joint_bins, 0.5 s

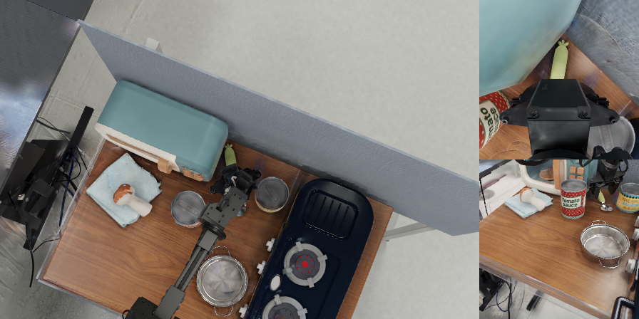R joints -5 56 -41 13 59 -56, 520 -15 31, 29 15 -95, 69 -71 10, 39. Camera 356 -100 1444, 14 7 -99, 42 -91 0

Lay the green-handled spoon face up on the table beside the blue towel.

128 134 127 129 123 127 201
